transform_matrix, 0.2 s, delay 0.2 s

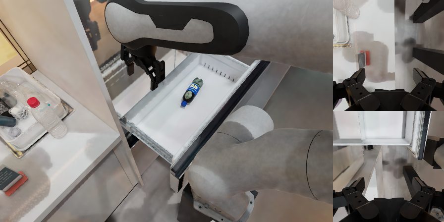R 319 -292 597, 0 17 -99, -100 2 0, 85. L 424 152 594, 2 -9 -100, -100 2 -2, 85. Camera -10 -4 1098, 34 -42 -84, -78 -62 -1
right matrix: -0.020 -1.000 0.004 0.319 -0.986 0.020 0.165 -0.292 -0.165 -0.001 -0.986 0.597; gripper: 0.085
left matrix: -0.023 -1.000 0.017 0.424 -0.996 0.021 -0.091 0.152 0.091 -0.019 -0.996 0.594; gripper: 0.085

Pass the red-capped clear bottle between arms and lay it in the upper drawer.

right matrix: -0.003 -1.000 -0.003 0.306 -0.955 0.002 0.297 -0.286 -0.297 0.004 -0.955 0.601
left matrix: -0.010 -1.000 0.003 0.471 -0.989 0.009 -0.148 0.099 0.148 -0.005 -0.989 0.588
